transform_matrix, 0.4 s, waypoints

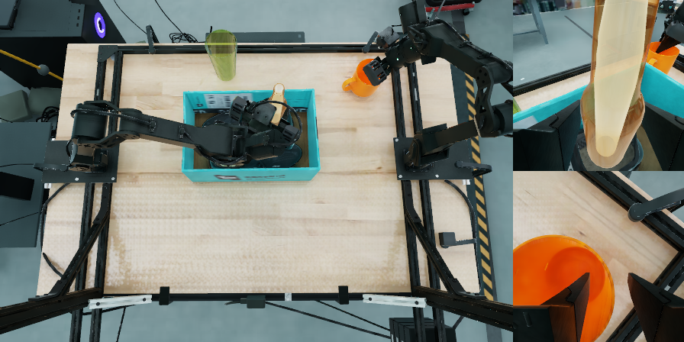R 272 -363 74, 25 22 -94, 61 -79 -2, 35. L 109 -53 162, 78 -47 -41, -51 -86 -1, 52. Camera -244 -4 981, 22 0 -98, -1 -100 0
right matrix: 0.753 0.608 0.252 0.272 0.569 -0.794 0.216 -0.363 0.332 -0.019 -0.943 0.074; gripper: 0.035
left matrix: 0.350 -0.514 0.783 0.109 -0.216 -0.858 -0.466 -0.053 0.912 -0.006 -0.411 0.162; gripper: 0.052

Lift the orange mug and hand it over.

right matrix: 0.752 0.609 0.252 0.272 0.569 -0.793 0.217 -0.363 0.333 -0.020 -0.943 0.074; gripper: 0.034
left matrix: 0.351 -0.512 0.784 0.109 -0.219 -0.859 -0.463 -0.053 0.910 -0.009 -0.414 0.153; gripper: 0.012
